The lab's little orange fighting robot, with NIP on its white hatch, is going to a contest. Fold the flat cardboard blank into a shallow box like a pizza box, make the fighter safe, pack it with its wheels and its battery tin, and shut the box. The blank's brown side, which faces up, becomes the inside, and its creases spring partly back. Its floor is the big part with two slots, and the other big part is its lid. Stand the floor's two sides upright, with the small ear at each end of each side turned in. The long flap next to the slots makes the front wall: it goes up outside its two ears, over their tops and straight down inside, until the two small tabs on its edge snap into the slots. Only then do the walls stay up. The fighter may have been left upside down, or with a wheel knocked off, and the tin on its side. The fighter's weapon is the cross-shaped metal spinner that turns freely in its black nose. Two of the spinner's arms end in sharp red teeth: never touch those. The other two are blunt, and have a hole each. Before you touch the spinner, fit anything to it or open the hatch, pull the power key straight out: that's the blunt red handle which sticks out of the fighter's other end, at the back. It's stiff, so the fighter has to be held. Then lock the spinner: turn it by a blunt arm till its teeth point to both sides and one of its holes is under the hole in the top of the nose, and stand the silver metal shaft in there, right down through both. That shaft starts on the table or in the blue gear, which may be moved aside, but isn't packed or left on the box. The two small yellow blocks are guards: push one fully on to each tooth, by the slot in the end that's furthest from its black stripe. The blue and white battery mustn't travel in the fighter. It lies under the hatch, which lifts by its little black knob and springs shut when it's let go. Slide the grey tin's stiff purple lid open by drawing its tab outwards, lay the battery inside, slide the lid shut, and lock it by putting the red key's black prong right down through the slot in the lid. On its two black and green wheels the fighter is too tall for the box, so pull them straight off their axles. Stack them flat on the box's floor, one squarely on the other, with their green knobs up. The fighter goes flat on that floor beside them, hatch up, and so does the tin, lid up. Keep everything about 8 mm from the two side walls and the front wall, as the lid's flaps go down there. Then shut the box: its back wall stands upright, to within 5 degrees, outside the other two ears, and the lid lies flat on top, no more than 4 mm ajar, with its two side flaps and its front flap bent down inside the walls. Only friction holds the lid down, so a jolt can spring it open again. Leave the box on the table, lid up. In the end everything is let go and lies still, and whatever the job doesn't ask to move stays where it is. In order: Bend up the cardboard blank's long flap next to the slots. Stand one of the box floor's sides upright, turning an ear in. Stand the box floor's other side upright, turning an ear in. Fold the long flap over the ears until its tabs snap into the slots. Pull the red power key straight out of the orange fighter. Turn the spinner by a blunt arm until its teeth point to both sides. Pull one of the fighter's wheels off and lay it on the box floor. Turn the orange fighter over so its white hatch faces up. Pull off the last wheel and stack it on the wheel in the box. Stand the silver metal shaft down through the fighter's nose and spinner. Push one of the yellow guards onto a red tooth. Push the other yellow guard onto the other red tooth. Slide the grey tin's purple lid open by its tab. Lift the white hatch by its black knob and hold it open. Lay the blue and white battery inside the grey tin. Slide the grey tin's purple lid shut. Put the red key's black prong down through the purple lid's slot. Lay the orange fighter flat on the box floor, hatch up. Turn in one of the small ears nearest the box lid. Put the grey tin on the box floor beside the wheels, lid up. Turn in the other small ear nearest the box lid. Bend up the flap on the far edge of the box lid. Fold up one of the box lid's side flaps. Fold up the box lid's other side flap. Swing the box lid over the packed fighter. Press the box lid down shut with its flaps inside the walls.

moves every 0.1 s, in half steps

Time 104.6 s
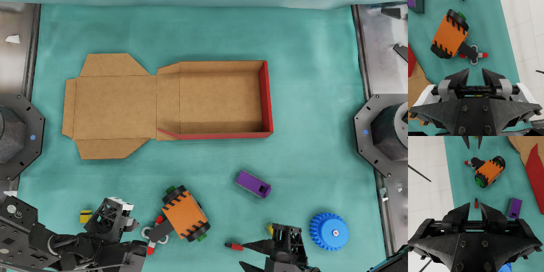C577 R525647220437576515519497598027 L463656231540592497468511406036

R509492504
R507496502
R507496502
R504496501 L501498498
R504496499
